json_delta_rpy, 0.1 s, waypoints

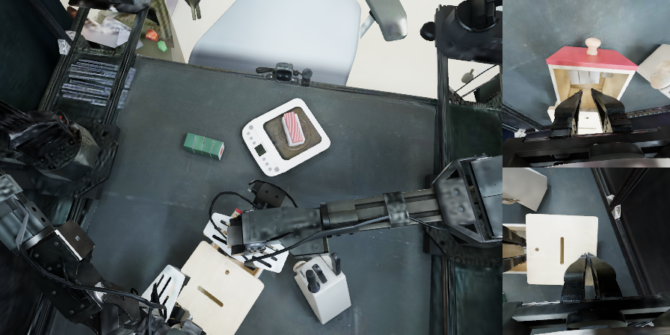R 292 -105 121, 17 46 -87, 93 -36 0, 0. L 162 -33 81, 11 -8 -99, 30 95 -5, 15. Camera 178 -6 745, -29 -4 -96, -16 99 0

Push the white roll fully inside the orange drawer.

{"right": {"position": {"x": -1.7, "y": -4.0, "z": -8.0}, "rotation": {"roll": -1.6, "pitch": 1.1, "yaw": 0.2}}, "left": {"position": {"x": -3.5, "y": -8.0, "z": -8.4}, "rotation": {"roll": -1.4, "pitch": -2.3, "yaw": 0.7}, "grip": 0.24}}
